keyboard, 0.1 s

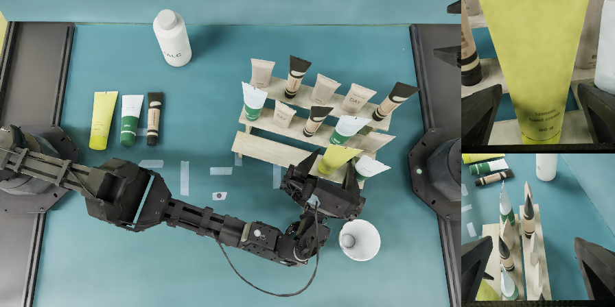R 257 374 258, -79 50 35, 41 0 91, 62. L 186 677 175, 43 23 87, 90 0 -44, 60. Camera 778, -3 96 27, 100 3 0

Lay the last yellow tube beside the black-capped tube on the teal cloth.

L> d1 r1 x3
